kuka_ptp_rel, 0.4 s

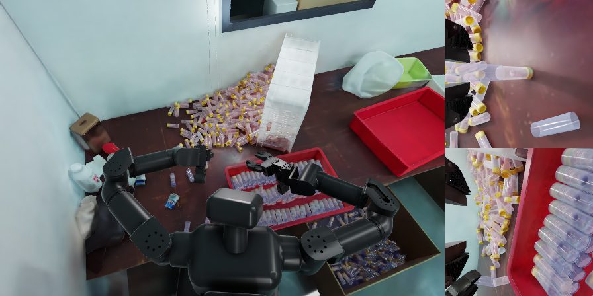R joints -87 -68 96 -127 89 -21 22, 497 -90 173, 64 54 -54, -64 77 1, 46. L joints -97 49 -105 -111 -46 -13 -63, 545 151 122, 58 0 -81, 0 100 0, 26. Camera -184 32 1234, 57 2 -82, 4 -100 0

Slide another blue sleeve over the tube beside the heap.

L: PTP_REL {A1 4.89, A2 3.33, A3 -2.76, A4 -8.41, A5 -14.89, A6 11.26, A7 -1.76}
L: GRIP(15.0)
